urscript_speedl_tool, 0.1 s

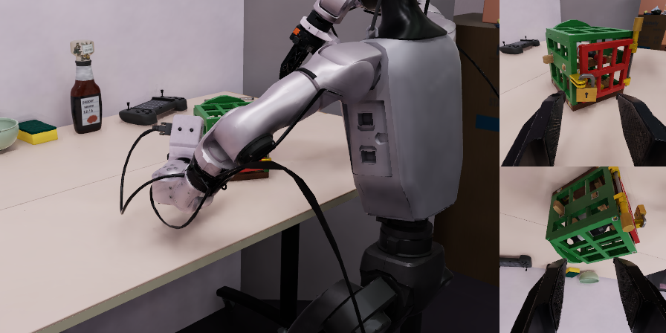R 73 254 1317, -51 85 13, -26 0 -97, 40. L -81 368 1150, 24 -1 97, 97 1 -24, 42. Camera 466, 0 32 95, 100 0 0

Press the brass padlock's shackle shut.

speedl(in_tool([0.017, -0.024, -0.010, 0.00, 0.00, 0.00]), a=5) # right
rq_move(129) # right
speedl(in_tool([0.000, 0.000, 0.000, 0.00, 0.00, 0.00]), a=5) # left
rq_move(122) # left
